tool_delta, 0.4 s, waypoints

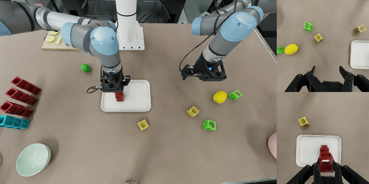R -85 556 279, -1 100 0, -100 -1 -4, 45. L 308 518 319, 0 100 0, -100 0 -4, 88. Camera 700, 4 91 41, 100 -5 0

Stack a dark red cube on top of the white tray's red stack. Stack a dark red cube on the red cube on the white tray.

R511496518500500501460 L500500500
